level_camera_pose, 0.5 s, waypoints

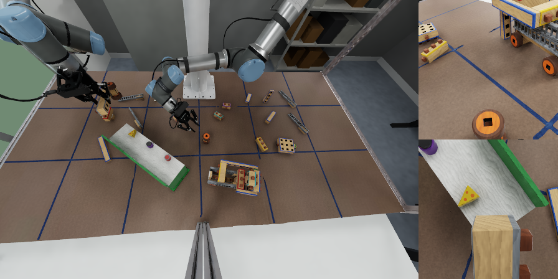R -480 499 412, 0 100 -1, -93 -1 -37, 44. L -50 673 385, 68 64 -37, -57 14 -81, 42. Camera 809, 4 91 42, 100 -5 0
R380625353500600499407499463044 L487668346568564463443514419042

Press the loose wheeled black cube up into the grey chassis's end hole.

R380624353500600500406500465004 L490676347578550463457500410043
